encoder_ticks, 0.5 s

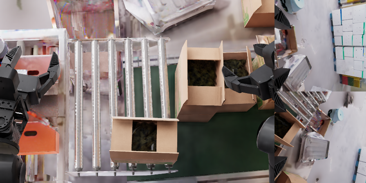R joints 0 -13 -8 -136 35 70 69, 461 -279 431, 70 34 -63, 46 -89 4, 89. L joints 3 17 0 -126 16 46 -7, 540 203 425, 90 -27 -33, -29 -96 0, 82. Camera 151 3 1331, 27 -3 -96, -12 -99 0
2050,1903,1955,504,2447,2843,2837,89,2083,2244,2043,618,2225,2567,1968,82

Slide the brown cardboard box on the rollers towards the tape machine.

2016,1732,2185,485,2411,2854,2903,58,2193,2384,2054,472,2268,2649,1843,33
